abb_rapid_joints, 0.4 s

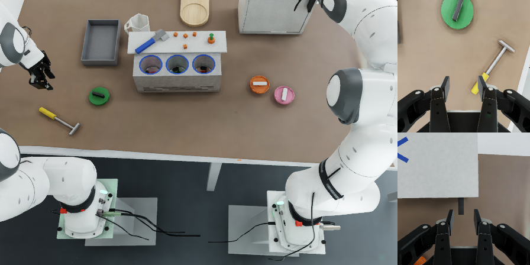R joints -3 14 0 -93 0 126 -4, 717 -424 251, 33 0 -95, 4 -100 1, 36. L joints -1 -26 18 -145 4 115 100, 358 533 138, -7 -9 -99, -99 -11 9, 48. Camera -187 -27 1094, 37 1 -93, 6 -100 1
T_ROB_R: MoveAbsJ [-2.7,14.0,0.0,-93.1,0.0,126.1,-3.9], vmax, fine, tool0;
T_ROB_R: g_MoveTo 36.0;
T_ROB_L: MoveAbsJ [-1.1,-25.6,17.7,-144.8,3.8,115.2,99.8], vmax, fine, tool0;
T_ROB_L: g_MoveTo 48.3;

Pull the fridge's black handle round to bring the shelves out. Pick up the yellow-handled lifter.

T_ROB_R: MoveAbsJ [-2.8,13.6,0.1,-93.5,1.3,127.1,-5.1], vmax, fine, tool0;
T_ROB_R: g_MoveTo 36.4;
T_ROB_L: MoveAbsJ [-1.7,-29.3,30.9,-157.9,12.0,125.6,135.5], vmax, fine, tool0;
T_ROB_L: g_MoveTo 48.4;
